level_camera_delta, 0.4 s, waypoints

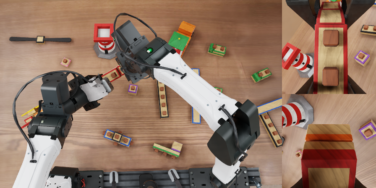R -42 705 327, -31 90 30, 50 42 -75, 31. L -116 695 272, 54 51 67, 50 44 -74, 31. Camera 885, 1 95 31, 100 -1 0

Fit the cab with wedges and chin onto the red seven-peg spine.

R483469482500494509469 L491520500495495505469
